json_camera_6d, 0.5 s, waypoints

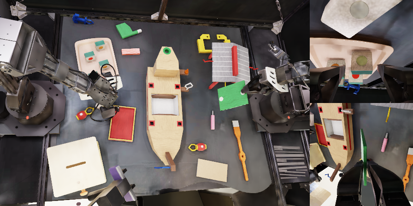R 297 -41 752, -67 21 71, 74 18 65, 5. L -227 -95 866, -40 -34 85, -90 34 -29, 51. Camera 861, 18 -31 -93
{"right": {"position": [0.297, -0.041, 0.752], "rotation": [-0.005, -0.960, 0.279, 0.741, 0.184, 0.646], "gripper": 0.005}, "left": {"position": [-0.227, -0.095, 0.866], "rotation": [0.189, 0.876, 0.444, -0.897, 0.338, -0.285], "gripper": 0.051}}

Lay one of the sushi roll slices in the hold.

{"right": {"position": [0.297, -0.041, 0.752], "rotation": [-0.006, -0.960, 0.279, 0.742, 0.183, 0.645], "gripper": 0.000}, "left": {"position": [-0.237, -0.101, 0.878], "rotation": [0.170, 0.874, 0.455, -0.891, 0.333, -0.307], "gripper": 0.052}}
